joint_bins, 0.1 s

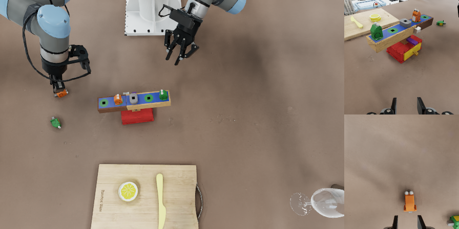R joints 31 -75 109 -102 95 -51, 406 -367 60, 11 -37 -92, 92 40 -5, 36. L joints -6 -110 -103 -133 -62 -41, 317 64 88, 54 -42 -73, -61 -79 0, 38. Camera 848 10 803, -39 5 -92, 5 100 4

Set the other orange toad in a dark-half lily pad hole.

121 134 126 114 112 135 103 128 128 128 128 128 128 109
